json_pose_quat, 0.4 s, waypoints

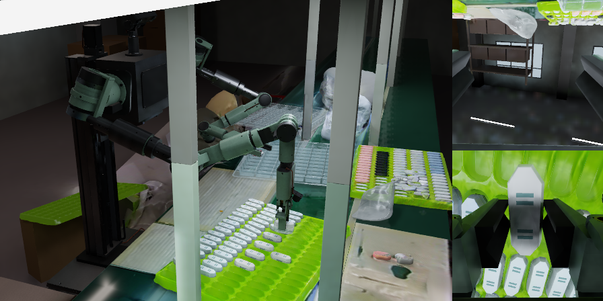R 626 -285 84, 0 0 -100, 1 -100 0, 25. L 421 235 121, 96 -25 -15, 26 97 0, 74. Camera 938 -1677 846, -32 88 -34, 94 34 0
{"right": {"position": [0.626, -0.285, 0.084], "rotation": [0.001, -1.000, -0.005, 0.001], "gripper": 0.025}, "left": {"position": [0.421, 0.235, 0.121], "rotation": [0.648, 0.098, 0.751, -0.084], "gripper": 0.074}}

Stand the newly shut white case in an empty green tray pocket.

{"right": {"position": [0.657, -0.330, 0.071], "rotation": [0.000, -0.996, 0.091, -0.006], "gripper": 0.021}, "left": {"position": [0.421, 0.233, 0.121], "rotation": [0.649, 0.101, 0.750, -0.081], "gripper": 0.075}}
